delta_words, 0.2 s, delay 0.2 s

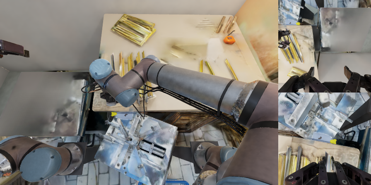R -129 653 242, 0 100 1, -98 0 -17, 20. L -440 341 294, 0 89 45, -100 0 -1, 88. Camera 764, 1 92 40, 100 -1 0

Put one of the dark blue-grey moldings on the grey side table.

R left 154 down 36 near 23 ccw 32 close 20
